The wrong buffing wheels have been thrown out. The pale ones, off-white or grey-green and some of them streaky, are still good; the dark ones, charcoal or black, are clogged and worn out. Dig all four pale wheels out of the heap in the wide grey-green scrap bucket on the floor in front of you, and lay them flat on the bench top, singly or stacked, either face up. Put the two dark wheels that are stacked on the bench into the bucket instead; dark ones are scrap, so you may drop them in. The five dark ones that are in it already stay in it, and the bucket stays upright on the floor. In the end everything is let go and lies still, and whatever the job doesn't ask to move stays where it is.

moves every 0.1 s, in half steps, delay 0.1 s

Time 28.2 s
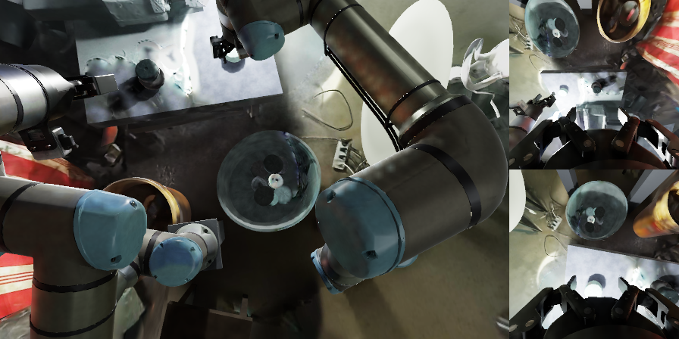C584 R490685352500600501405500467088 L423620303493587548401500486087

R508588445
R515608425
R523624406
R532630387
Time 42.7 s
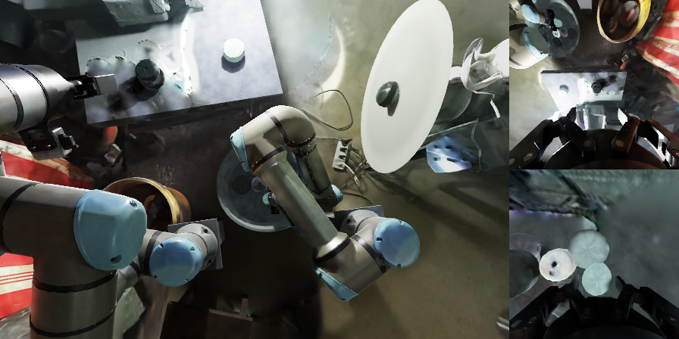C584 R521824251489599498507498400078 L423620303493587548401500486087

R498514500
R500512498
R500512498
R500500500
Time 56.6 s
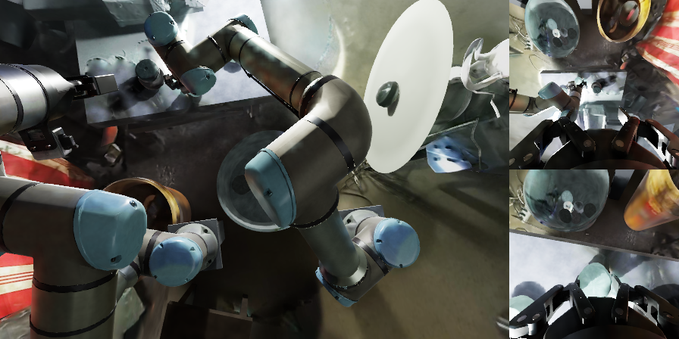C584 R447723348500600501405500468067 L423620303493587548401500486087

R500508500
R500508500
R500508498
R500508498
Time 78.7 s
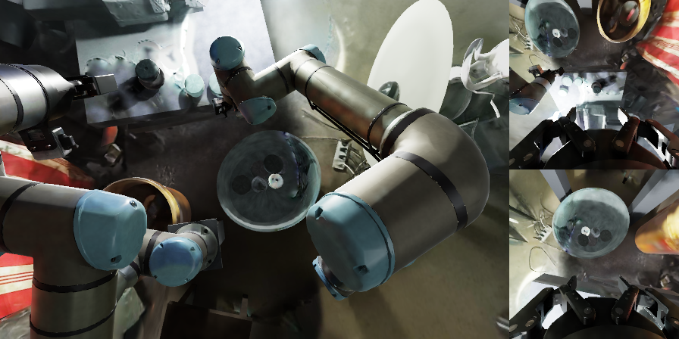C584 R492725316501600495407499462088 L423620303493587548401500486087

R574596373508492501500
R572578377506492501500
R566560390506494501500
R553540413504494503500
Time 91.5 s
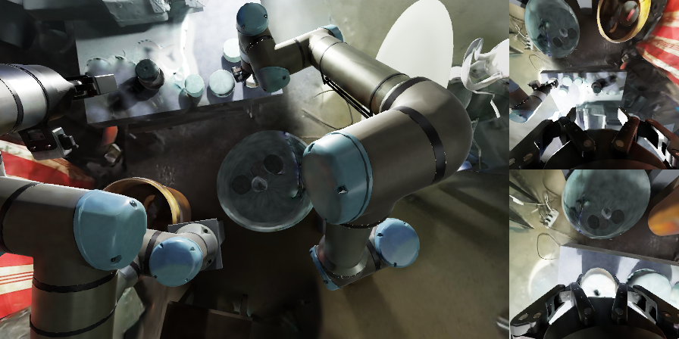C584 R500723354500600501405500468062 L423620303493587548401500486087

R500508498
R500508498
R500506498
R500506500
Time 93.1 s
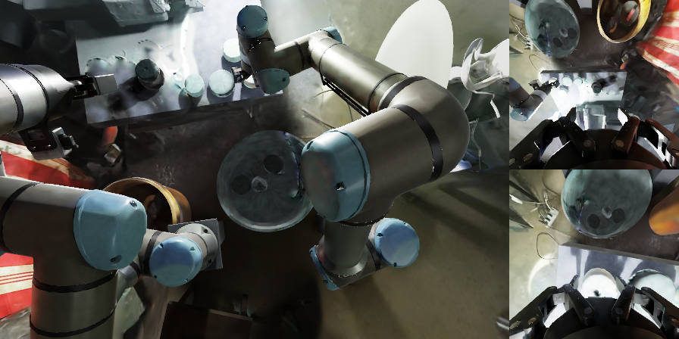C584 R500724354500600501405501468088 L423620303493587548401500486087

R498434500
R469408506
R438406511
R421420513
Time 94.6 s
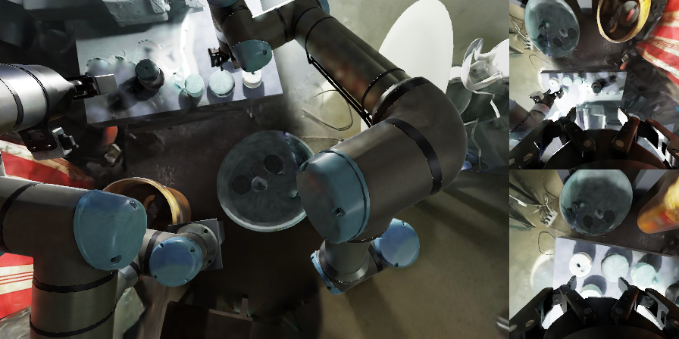C584 R482703358500600502406501467088 L423620303493587548401500486087

R387498530498492500500
R365500527498490500500
R350504519500490500500
R341508508500488500500
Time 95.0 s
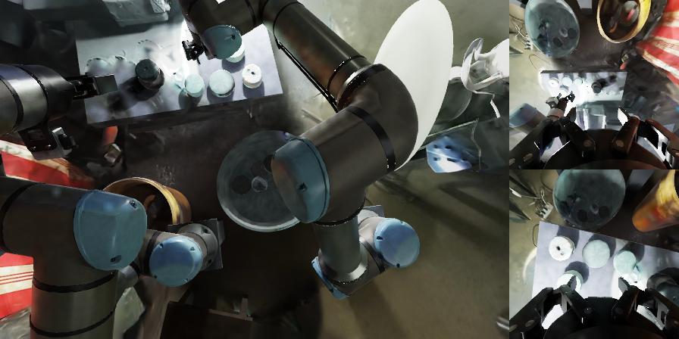C584 R460702363500600501408500462088 L423620303493587548401500486087

R339512495500488500500
R343518482498486500500
R351520469498488500500
R364522461498488500500
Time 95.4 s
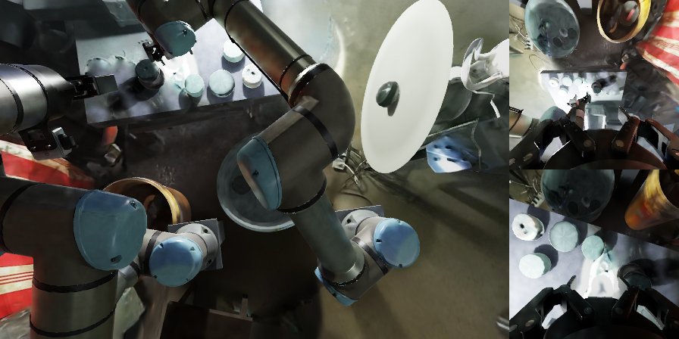C584 R432705362500600500411500454088 L423620303493587548401500486087

R381522455500490500500
R405520456498492500500
R431518462498494500500
R457512476
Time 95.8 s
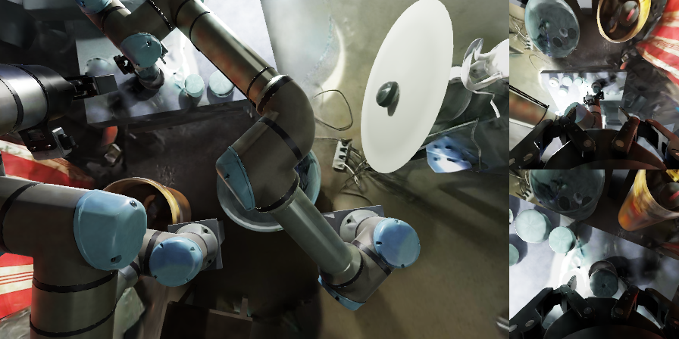C584 R413708354500600500413500450088 L423620303493587548401500486087

R480508487
R495502495
hold
hold
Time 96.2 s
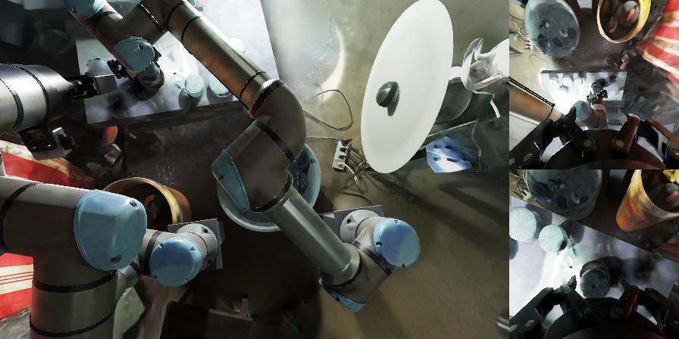C584 R411709353500600500414500449088 L423620303493587548401500486087

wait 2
R497504504
R496508512
R496512518
R499514518
R503518510
R501522504
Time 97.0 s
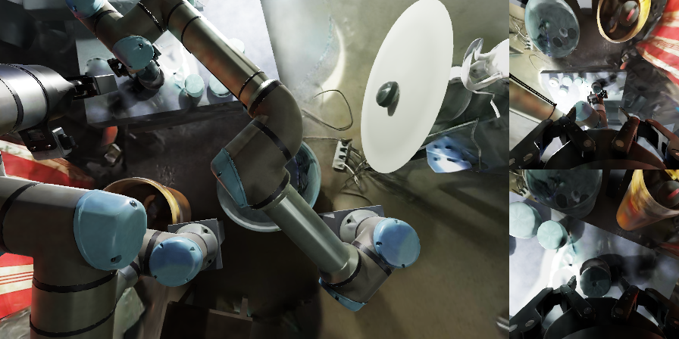C584 R410711355500600500414500449088 L423620303493587548401500486087

R502526502
R499522504
R502526502
R502524502
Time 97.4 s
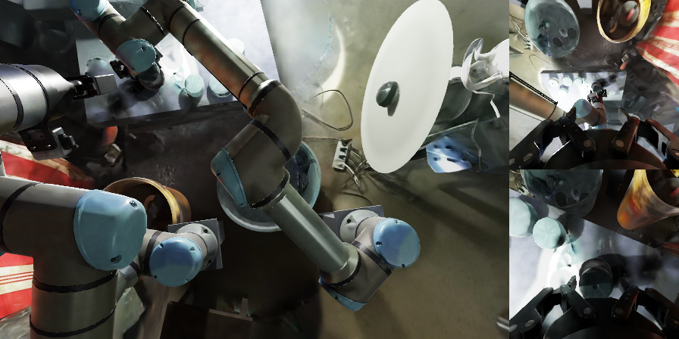C584 R410715355500600500414500449088 L423620303493587548401500486087

R502520500
R502520500
R502518500
R502516502
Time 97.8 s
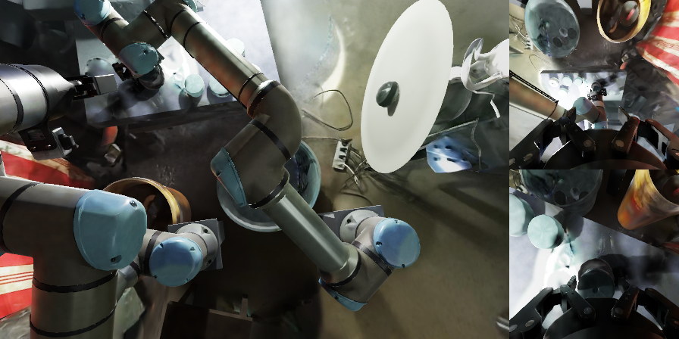C584 R410718355500600500414500449088 L423620303493587548401500486087

R502516502
R502516502
R502514500
R502512500
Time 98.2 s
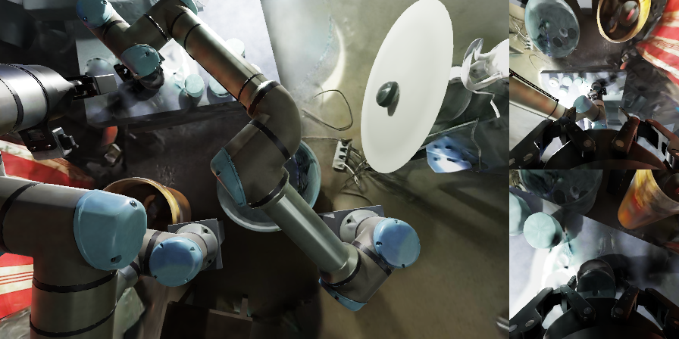C584 R410720355500600500414500449088 L423620303493587548401500486087

R502512500
R502508502
R502510502
R502510502
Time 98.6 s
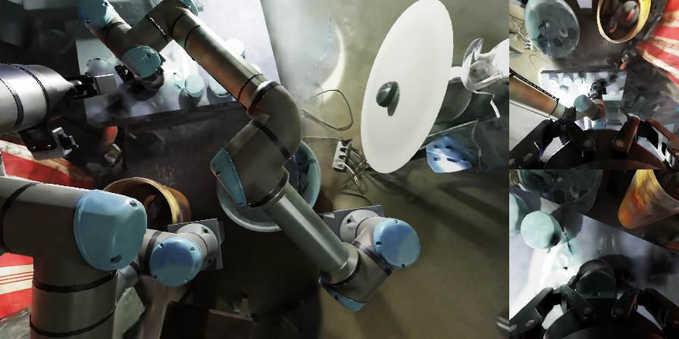C584 R410721355500600500414500449088 L423620303493587548401500486087

R502510502
R502508502
R502510500
R502510500
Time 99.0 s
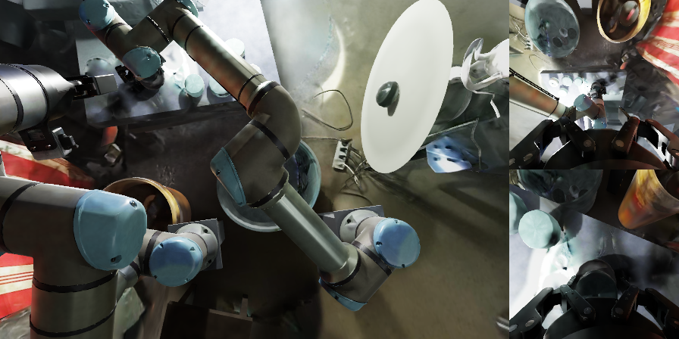C584 R410722355500600500414500449088 L423620303493587548401500486087

R502510502
R502508502
R502510502
R502508502
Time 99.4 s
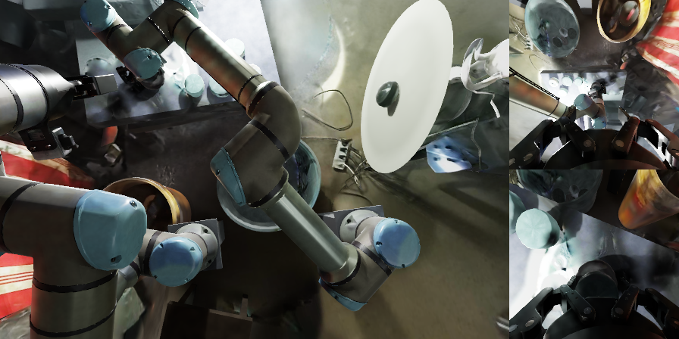C584 R410723355500600500414500449088 L423620303493587548401500486087

R502506502
R502506502
R502504502
R502504502
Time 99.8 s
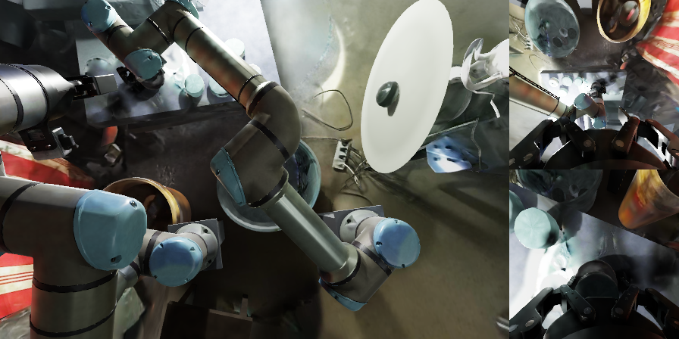C584 R410723355500600500414500449088 L423620303493587548401500486087

hold
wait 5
R500498500502500500460
R500498500502500500460
R500498500502500500460
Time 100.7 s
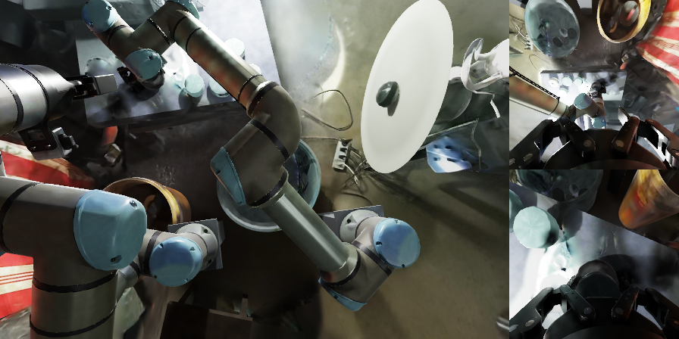C584 R411725356500600500414500449072 L423620303493587548401500486087

R498492500500500500460
R498494498500500500460
R498496498500500500460
R505472495
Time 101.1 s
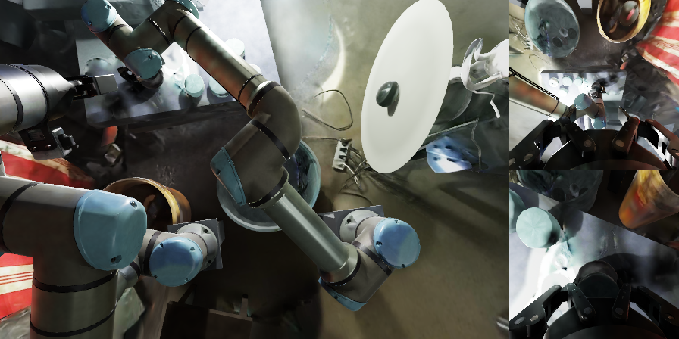C584 R411724356500600500414500449072 L423620303493587548401500486087

R509434495
R539402483
R564400475
R585396468
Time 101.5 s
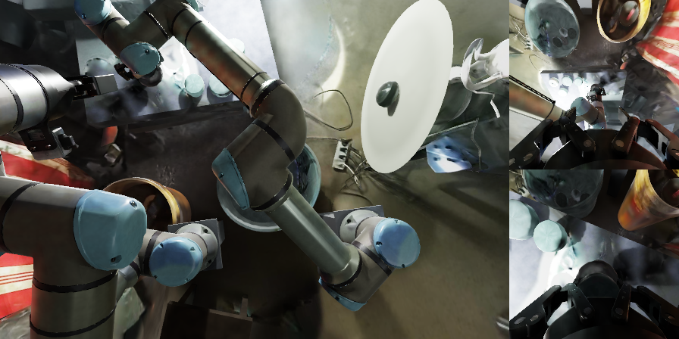C584 R416710353501600500414500449072 L423620303493587548401500486087

R583398467
R586400466
R586402466
R575414472
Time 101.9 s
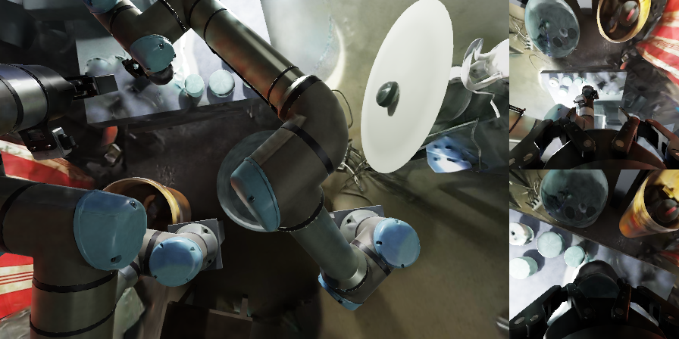C584 R433691345500600500414500449072 L423620303493587548401500486087

R562430476
R534462489
R517484496
hold
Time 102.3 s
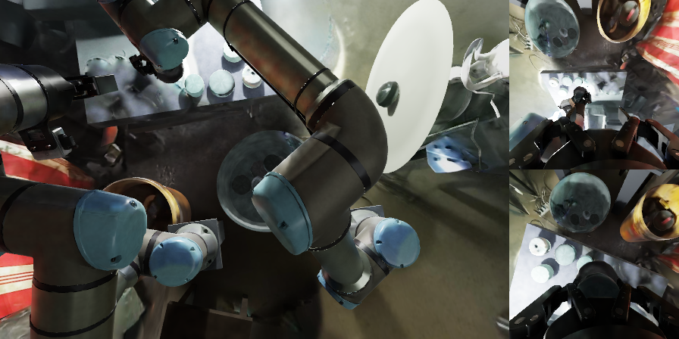C584 R439684343500600500414500449072 L423620303493587548401500486087

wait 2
R502504498
R507510493
R512522484
R520530475
R529540464
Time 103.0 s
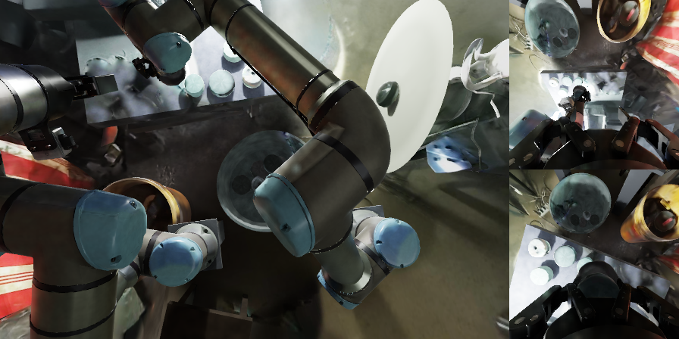C584 R441688340500600500414500449072 L423620303493587548401500486087

R537550453
R545558442
R552564433
R563568422
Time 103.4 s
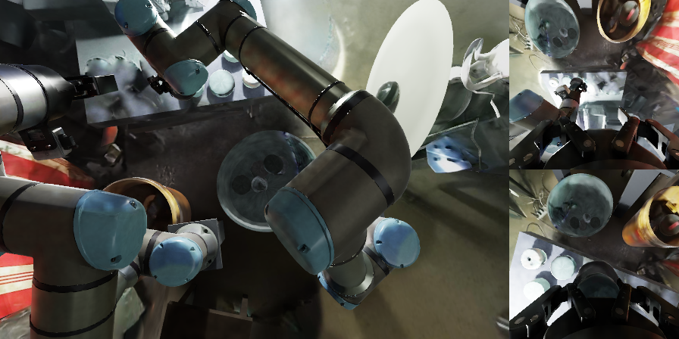C584 R449698331500600500414500449072 L423620303493587548401500486087

R573572411
R581574400
R588576391
R595574386
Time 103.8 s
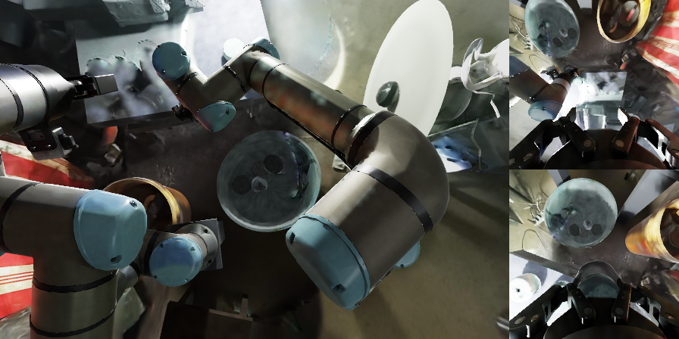C584 R463711314500600500414500449072 L423620303493587548401500486087

R602572381
R604566379
R604562377
R604556379
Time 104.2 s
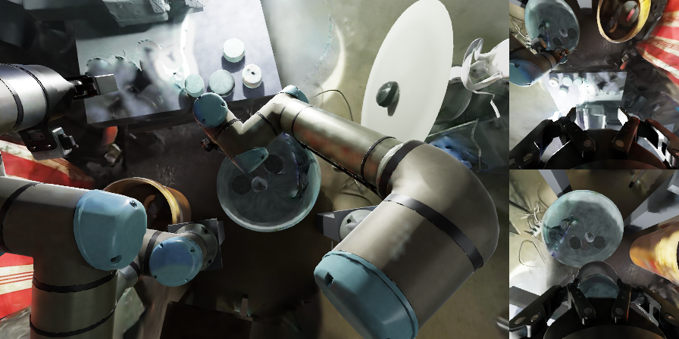C584 R484725290500600500414500449072 L423620303493587548401500486087

R601550383
R596542390
R587536401
R575528414
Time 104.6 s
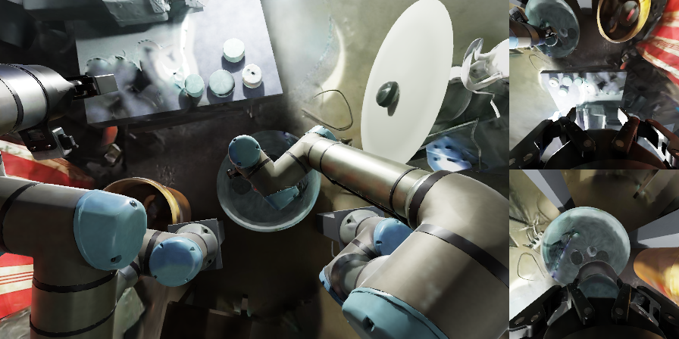C584 R499732273500600500414500449072 L423620303493587548401500486087

R562522430
R546514448
R529510468
R512504486
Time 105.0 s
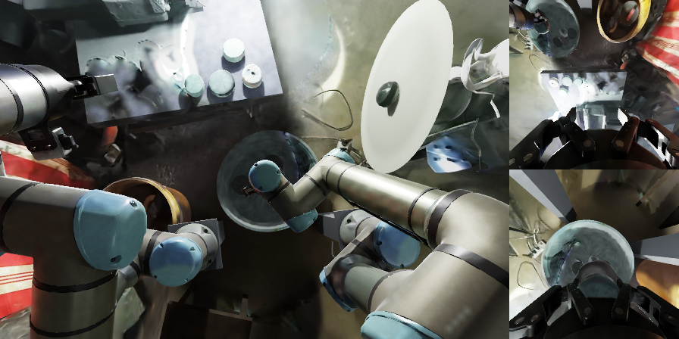C584 R509736262500600500414500449072 L423620303493587548401500486087

R503502496
hold
hold
hold
R500500500500500500517
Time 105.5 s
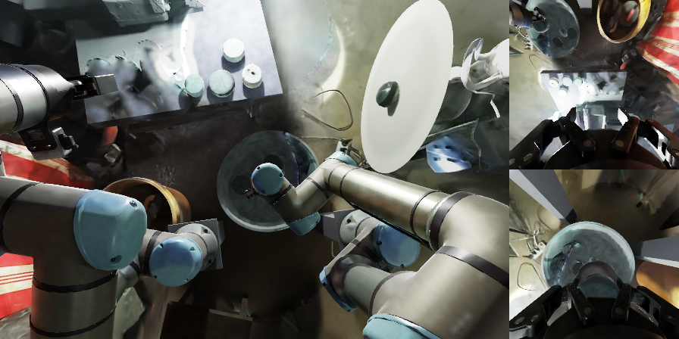C584 R509736262500600500414500449072 L423620303493587548401500486087

R500498500500500500517
R500498500500500500517
R500498500500500500514
R500468500
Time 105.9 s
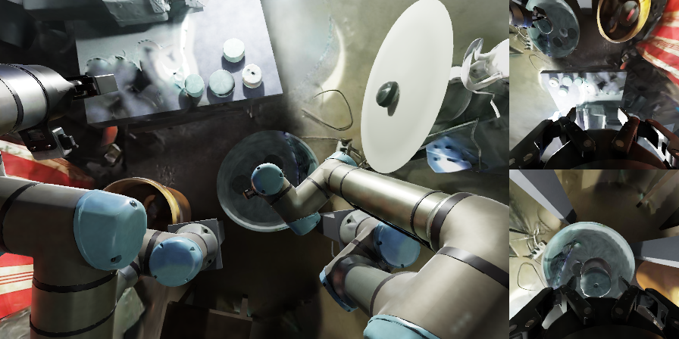C584 R509736262500600500414500449088 L423620303493587548401500486087

R500436500
R500414502
R500418500
R500450500
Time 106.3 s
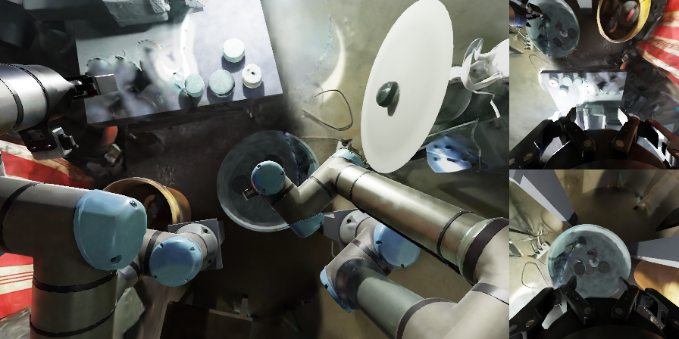C584 R509723262500600500414500449088 L423620303493587548401500486087

R500478500
hold
hold
hold
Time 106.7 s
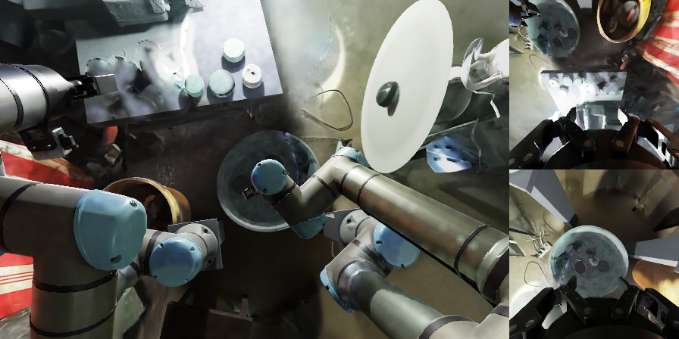C584 R509721262500600500414500449088 L423620303493587548401500486087

hold
hold
hold
hold
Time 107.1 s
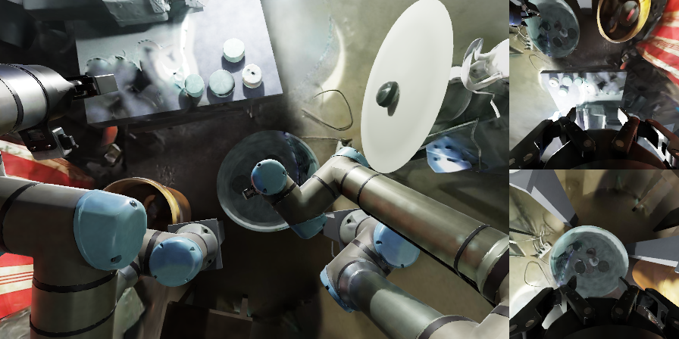C584 R509721262500600500414500449088 L423620303493587548401500486087

hold
hold
hold
hold
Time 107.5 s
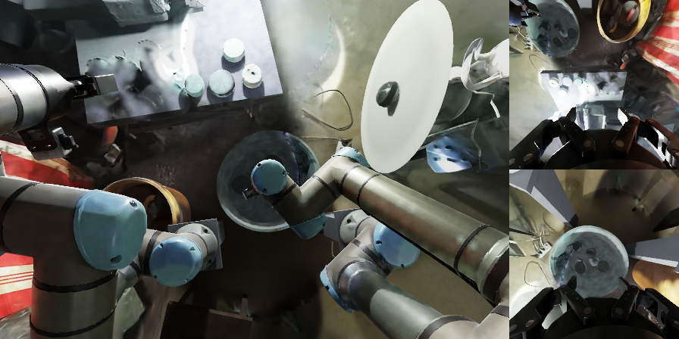C584 R509721262500600500414500449088 L423620303493587548401500486087

hold
hold
hold
hold
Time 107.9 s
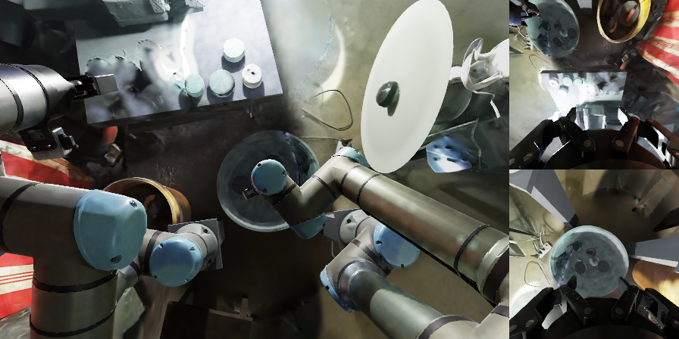C584 R509721262500600500414500449088 L423620303493587548401500486087

done
